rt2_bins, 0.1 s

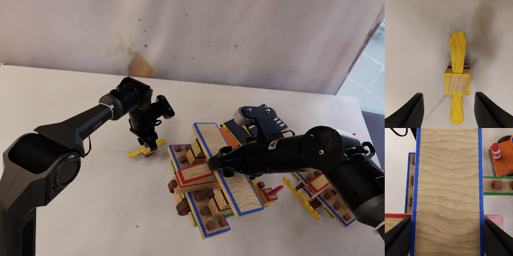R 280 -72 266, 27 58 -77, 45 -78 -43, 63. L 440 170 86, 12 7 -99, -80 -58 -14, 49. Camera 2 -36 733, 60 8 -79, 13 -99 0

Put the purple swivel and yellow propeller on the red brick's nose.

0 128 128 128 128 128 128 197 128 128 128 128 128 128 129
